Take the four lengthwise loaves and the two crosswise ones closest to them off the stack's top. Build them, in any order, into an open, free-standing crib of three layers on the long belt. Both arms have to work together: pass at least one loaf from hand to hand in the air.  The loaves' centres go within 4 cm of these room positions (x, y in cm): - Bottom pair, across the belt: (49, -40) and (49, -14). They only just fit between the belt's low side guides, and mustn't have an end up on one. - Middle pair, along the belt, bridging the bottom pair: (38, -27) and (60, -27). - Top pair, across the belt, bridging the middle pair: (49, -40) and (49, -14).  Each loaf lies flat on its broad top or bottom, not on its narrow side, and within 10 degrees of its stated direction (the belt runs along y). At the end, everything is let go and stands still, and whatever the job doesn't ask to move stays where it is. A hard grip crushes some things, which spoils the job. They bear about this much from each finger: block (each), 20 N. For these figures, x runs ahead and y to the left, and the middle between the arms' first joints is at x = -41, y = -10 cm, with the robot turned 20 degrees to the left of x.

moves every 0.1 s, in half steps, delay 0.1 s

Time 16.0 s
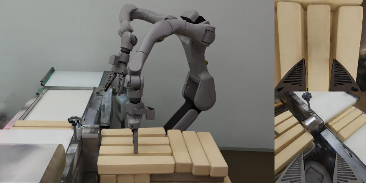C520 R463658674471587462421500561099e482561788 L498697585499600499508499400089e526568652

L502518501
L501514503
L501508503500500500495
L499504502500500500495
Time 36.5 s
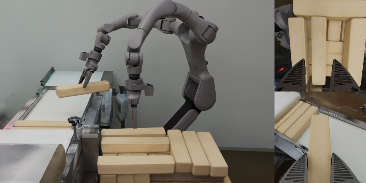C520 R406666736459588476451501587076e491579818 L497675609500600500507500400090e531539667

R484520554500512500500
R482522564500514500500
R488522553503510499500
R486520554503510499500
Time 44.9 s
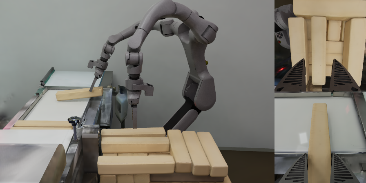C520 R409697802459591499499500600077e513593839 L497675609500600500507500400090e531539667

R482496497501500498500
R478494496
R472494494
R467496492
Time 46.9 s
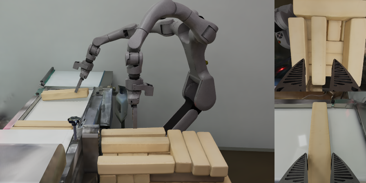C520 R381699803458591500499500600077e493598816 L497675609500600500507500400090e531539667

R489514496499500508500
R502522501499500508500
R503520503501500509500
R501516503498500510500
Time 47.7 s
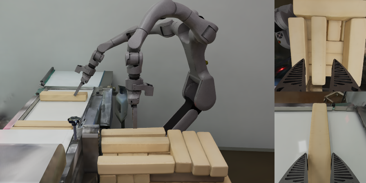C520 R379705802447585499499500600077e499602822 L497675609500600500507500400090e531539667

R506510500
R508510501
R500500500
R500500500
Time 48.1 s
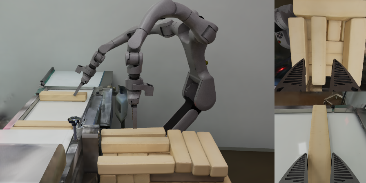C520 R379705802445584499499501600077e500603824 L497675609500600500507500400090e531539667

hold
hold
hold
R503502499500500500522 L502512501
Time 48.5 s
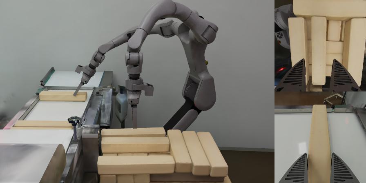C520 R378705802445584499499501600077e500603824 L497675609500600500507500400090e530539667

R502502501500500500522 L502522501
R504492500500500500514 L502548505
R508484501 L504568506
R506480500 L507570505503498499500
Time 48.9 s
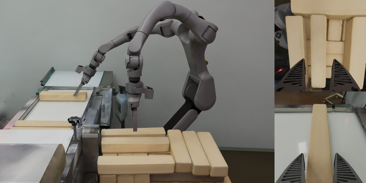C520 R380705802446584499499500600097e500602825 L497681609499600499507499400090e529542666

R514458497 L505566504
R524436492 L503568503
R523432491 L503560503e485546501
R521438478499496502500 L503544503e488538504
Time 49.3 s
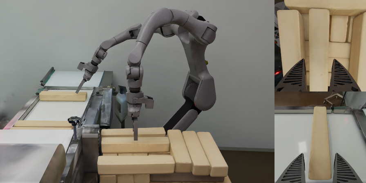C520 R384698802446584499498500600097e503598830 L498694610500600500508500400090e527550664

R521440461499494502500 L501534503
R522442455497494501500 L500528500
R519448450497492501500 L501518498500498500495
R518454443497490501500 L501510498500498500495
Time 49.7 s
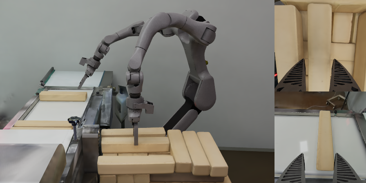C520 R389688795446584497494499600097e506595834 L498700610500600500507500400088e525555664

R518456436497490501500 L501504498500500500492
R517456434499490502500 L500502500500500500492
R516458435499490502500 L500502500500500500492
R517458434498490499500e492504493 L500502500500500500492
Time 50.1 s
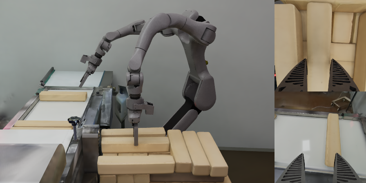C520 R394681783446584493487499599097e506593834 L498701610500600500508500400076e525556664

R517456432498490499500e489504489 L500502500500500500492
R532482437501488498500 L500502500500500500492
R527472435500488500500 L500500500500500500492
R521460433498490499500 L500500500500500500506
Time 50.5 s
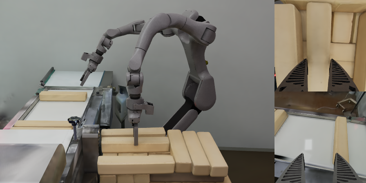C520 R398674771447584490480499598097e504593832 L498701610500600500507500400073e525556664

R517456432498490499500
R519458432499488502500 L498494499
R523460429499488502500 L496486500
R524462432498488499500 L494480500
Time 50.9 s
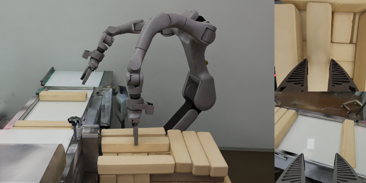C520 R403667759449585486473499596097e501591830 L498700610500600500508500400073e525556664

R524464430498488499500 L495466496
R526466431499488502500 L499456497
R529468430499488502500 L501454496
R533472431498488499500 L501454496
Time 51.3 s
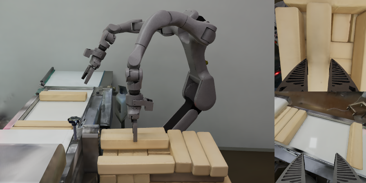C520 R408662746450585482465499594097e498590826 L498695610500600500507500400073e526552665

R535474432498486499500 L500454496
R534474434500486500500 L501454496
R538478433500486500500 L501458496
R541480432498486499500 L501462496
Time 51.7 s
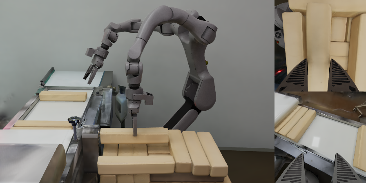C520 R415659734453586478457499590097e495589822 L497686610500600500507500400073e527547666

R540484434498488499500 L501464496
R541486437500488500500 L501476496
R545488434500486500500e486480482 L501488496
R546492436498486499500e486474482 L503496497
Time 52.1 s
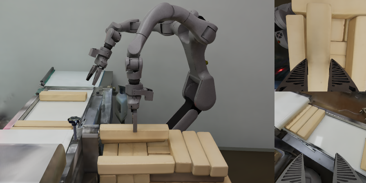C520 R424658722456586475449499586097e492588818 L497682610500600500507500400073e528544667

R541480432497488501500 L503496497
R545488434497488501500 L503496497e505490493
R547496439498486499500 Le505490491
R550500442501486498500e486478475
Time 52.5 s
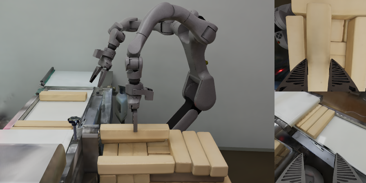C520 R432656710458586470441499581097e489585813 L498681610500600500507500400073e529543667

R553502441501486498500e484472470
R545484434497488501500
R546490434498488499500
R549498438498486499500
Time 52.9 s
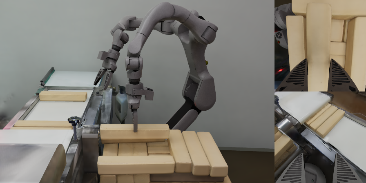C520 R442657699462587467434499575097e486582808 L498681610500600500508500400073e529543666

R548498441500488500500e486470465
R551500440501488498500e487462461
R545484434497486501500
R538490444498488499500
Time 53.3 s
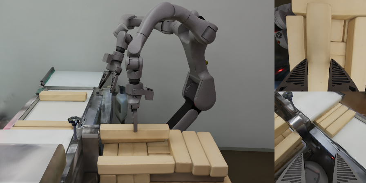C520 R452658688466587465427499568097e483578800 L498681610500600500508500400073e529543666

R529496462498492499500e493470474
R527496468498494499500e496462477
R522486465497494501500
R520490469
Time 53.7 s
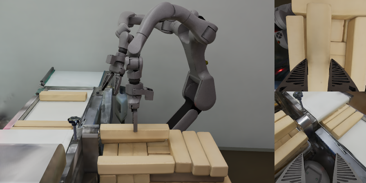C520 R458658681468587463423499564097e482573795 L498681610500600500508500400073e529543666

R517498477499496497500
R513498482e500466483
R515496484500498500500e501460485
R505482481
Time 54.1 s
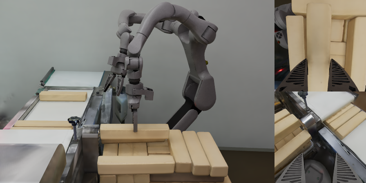C520 R461659678470588463422500562097e482571792 L498681610500600500508500400073e529543666

R510492485498496499500
R511498489
R505498493e503472493
R505498491e504466491
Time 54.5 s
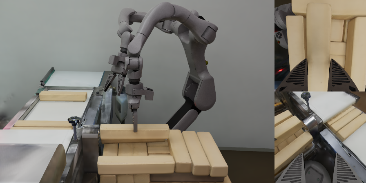C520 R462659676471588462421500561097e482567790 L498681610500600500508500400073e529543666

R504486484
R504490489
R504496495
R501498496
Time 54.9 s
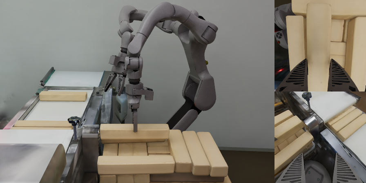C520 R463658675471587462420500560097e482564789 L498681610500600500508500400073e529543666

R501498496
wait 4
L500500504500494500500
L503500508500490500500
L506498513500482500500
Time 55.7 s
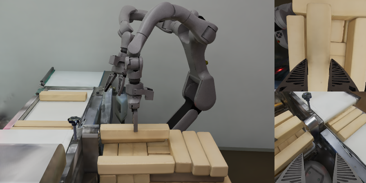C520 R463658675471587461421500561097e482563788 L498681610500600500510500400073e529543666

Re503478497 L509498516500476500500
Re503474497 L511498521500472500500
R499494497 L513498522500470500500
L513498522500470500500
